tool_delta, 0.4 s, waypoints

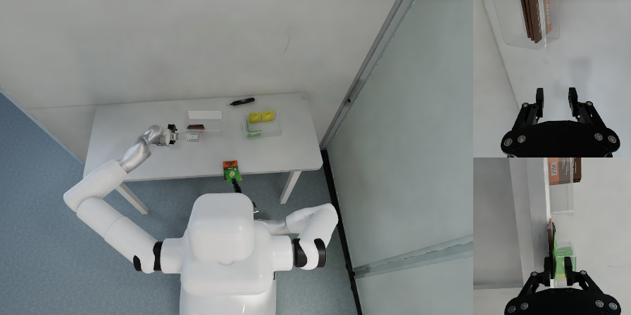R -11 1239 513, -32 -1 95, 0 -100 -1, 17. L -287 1081 687, 4 83 56, -5 56 -83, 31. Camera 1251, 0 89 46, 100 0 0

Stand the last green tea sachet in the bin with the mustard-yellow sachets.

R499504502500499500483 L501500500500500500499
